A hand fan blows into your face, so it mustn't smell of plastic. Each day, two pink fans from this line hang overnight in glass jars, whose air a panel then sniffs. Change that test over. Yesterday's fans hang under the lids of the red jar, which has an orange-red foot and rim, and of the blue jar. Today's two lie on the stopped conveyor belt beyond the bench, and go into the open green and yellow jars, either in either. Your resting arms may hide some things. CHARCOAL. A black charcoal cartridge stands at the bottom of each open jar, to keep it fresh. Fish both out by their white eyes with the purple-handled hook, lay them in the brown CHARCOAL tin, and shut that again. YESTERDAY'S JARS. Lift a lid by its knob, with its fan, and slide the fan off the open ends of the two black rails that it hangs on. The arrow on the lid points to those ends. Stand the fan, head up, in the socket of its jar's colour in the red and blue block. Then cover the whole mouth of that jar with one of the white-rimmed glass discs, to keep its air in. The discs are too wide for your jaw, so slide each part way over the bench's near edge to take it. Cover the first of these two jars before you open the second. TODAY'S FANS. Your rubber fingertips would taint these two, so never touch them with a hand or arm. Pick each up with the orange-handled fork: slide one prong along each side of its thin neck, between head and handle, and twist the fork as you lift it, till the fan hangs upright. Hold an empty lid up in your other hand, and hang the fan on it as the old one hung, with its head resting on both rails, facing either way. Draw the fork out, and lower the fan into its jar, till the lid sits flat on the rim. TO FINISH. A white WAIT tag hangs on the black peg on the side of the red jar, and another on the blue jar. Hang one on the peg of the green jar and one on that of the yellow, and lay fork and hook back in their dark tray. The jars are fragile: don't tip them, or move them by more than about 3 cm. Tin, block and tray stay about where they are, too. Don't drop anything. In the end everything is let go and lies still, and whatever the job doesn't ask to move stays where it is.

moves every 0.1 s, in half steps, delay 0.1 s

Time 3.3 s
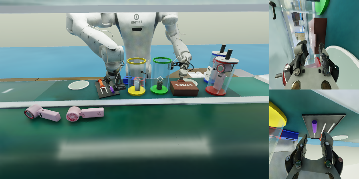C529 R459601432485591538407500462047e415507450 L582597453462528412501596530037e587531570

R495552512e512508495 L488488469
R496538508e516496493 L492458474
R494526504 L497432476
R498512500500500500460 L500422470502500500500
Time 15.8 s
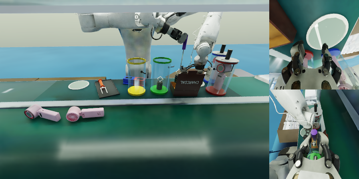C529 R570529437590543498497502400017e435504445 L613608455512599509526488596058e627479486

R492560500 L500524502
R496566502 L500520504
R506556504 L501510524
R514540499e516532503 L506504542
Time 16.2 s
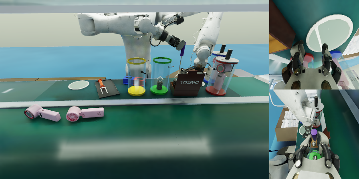C529 R569541437590544498497502400017e435508445 L613611456512599510526487596058e627480485

R538520500e538526502 L505502556e514494535
R556508501 L505500558e510492533
R564510500 L505500552
R562520498 L502500542
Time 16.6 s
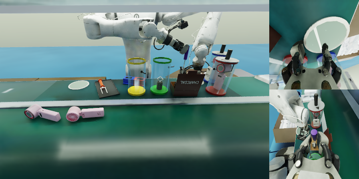C529 R579544437590543498497502400017e443512446 L615611466512599510526487596058e628479490

R556534499 L502500532
R546540499 L502500526
R528530498e531524510 L501500514
R520528499e523526509 L500500506
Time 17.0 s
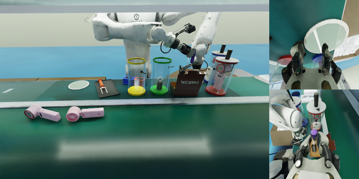C529 R588550437590544498497501400017e452515447 L615612471512599510526487596059e629478491

R518528499
R516528501
R510520501
R506518502
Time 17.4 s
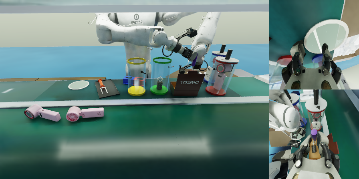C529 R590555436590543498497502400017e456519449 L615612471512599510526487596059e629478491

R506516500
R506516500
R506512500
R504510502
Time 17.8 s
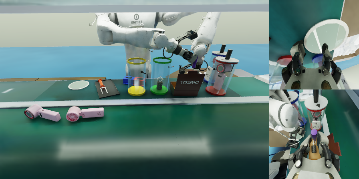C529 R591557436590544498497502400017e457520449 L615611471512599510526487596059e629478491

R502510502
R502510502
R504512500
R504508500
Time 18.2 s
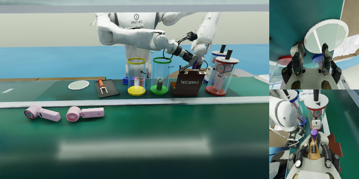C529 R592559436590544498497502400017e457520450 L615611471512599510526487596059e629478491

R502504500
Re500510504
Re500510504
hold
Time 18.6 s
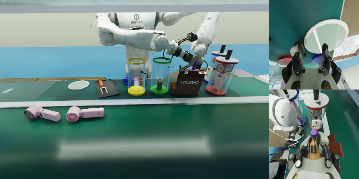C529 R592560437590544498497502400017e458521450 L615611471512599510526487596059e629477491

hold
hold
R499500482 L500488496
R500500464 L498478492
R498482464 L499474488
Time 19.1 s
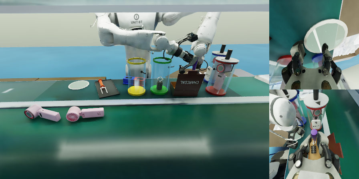C529 R592560434590544499498502400017e458521450 L615609471512599511526487596059e628476491

R501464478 L499476490
R496434492 L500482492
R490414501 L500484492
R462398504498504496490e453484487 L500492494
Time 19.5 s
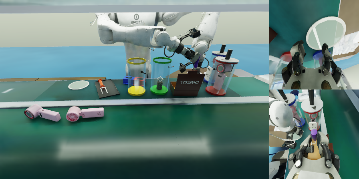C529 R591549431590544498497503400017e455517449 L615606469512599510526487596059e626472490

R438396506496508494490e429492486 L500496498
R422388509498508494490
R421382513498504494490
R418376509496504494490
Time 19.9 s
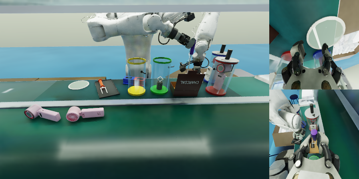C529 R577528433591542493492502400017e443513446 L615605469512599510526487596059e626471490

R416380505496506494490e430482500
R406388508494510494490e428488506
R398396510496512496490
R395428512492512502490
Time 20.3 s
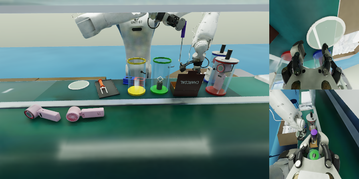C529 R558507434591540487486500401017e428509447 L615605469512599510526487596059e626471490

R392450510490514507490
R414490509492512508490
R440512504492510506490e457516517
R468556500496504504490e473544516
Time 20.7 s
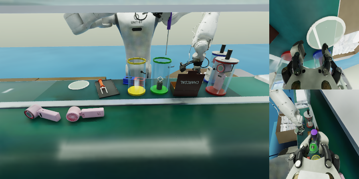C529 R541504435587543476477493403017e414508451 L615605469512599510526487596059e626471490

R486582497
R494604494
R496606494
R496592496
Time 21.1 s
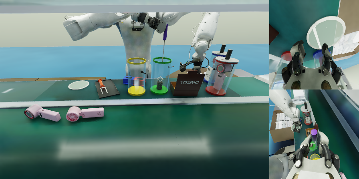C529 R540520434587543476477493403017e411516454 L615605469512599510526487596059e626471490

R496576498e493548518
R498554498e497540516
R498544500
R498530496
